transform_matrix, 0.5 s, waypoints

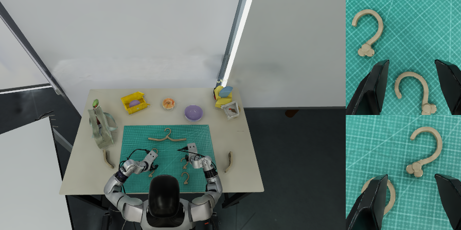R 335 -138 43, 56 9 -83, 16 -99 0, 51. L 287 87 47, 42 -41 -81, -68 -73 2, 51. Camera -107 -23 1179, 55 -1 -84, -1 -100 0
right matrix: 0.815 0.163 0.556 0.335 0.135 -0.987 0.091 -0.138 0.564 0.001 -0.826 0.043; gripper: 0.051
left matrix: 0.601 -0.679 0.422 0.287 -0.542 -0.734 -0.409 0.087 0.588 0.017 -0.809 0.047; gripper: 0.051

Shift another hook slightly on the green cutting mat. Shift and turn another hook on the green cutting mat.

right matrix: 0.826 0.079 0.558 0.375 0.068 -0.997 0.039 -0.174 0.559 0.005 -0.829 0.045; gripper: 0.052
left matrix: 0.593 -0.697 0.404 0.349 -0.572 -0.717 -0.398 0.093 0.567 0.005 -0.824 0.043; gripper: 0.052
